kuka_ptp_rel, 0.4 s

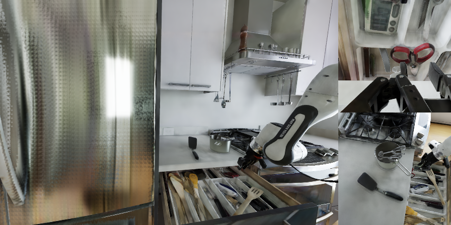R joints 8 -10 0 -170 5 190 5, 435 47 -19, 46 5 -88, 3 100 7, 35. Camera -57 720 380, 94 -34 -9, -33 -94 3

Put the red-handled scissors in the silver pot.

PTP_REL {A1 0.66, A2 0.87, A3 -0.74, A4 -0.10, A5 -0.37, A6 1.19, A7 0.26}
GRIP(35.1)
